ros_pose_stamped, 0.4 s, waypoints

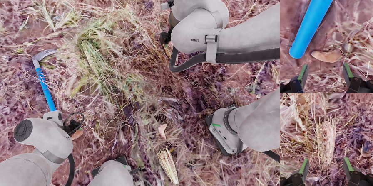R 437 -197 178, 0 1 -100, -8 -100 -1, 76. L 248 400 38, -12 -8 -99, 56 -83 0, 75. Camera 143 103 933, 18 -8 -98, -41 -91 0
right_pose: {position: {x: 0.4371, y: -0.1967, z: 0.1783}, orientation: {x: -0.999, y: 0.040, z: 0.002, w: 0.004}}
right_gripper: {position: 0.0756}
left_pose: {position: {x: 0.2478, y: 0.4001, z: 0.0376}, orientation: {x: 0.954, y: 0.290, z: -0.069, w: 0.020}}
left_gripper: {position: 0.0748}

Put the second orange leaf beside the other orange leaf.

right_gripper: {position: 0.0753}
left_pose: {position: {x: 0.2536, y: 0.4017, z: 0.0051}, orientation: {x: 0.968, y: 0.244, z: -0.061, w: 0.009}}
left_gripper: {position: 0.0781}
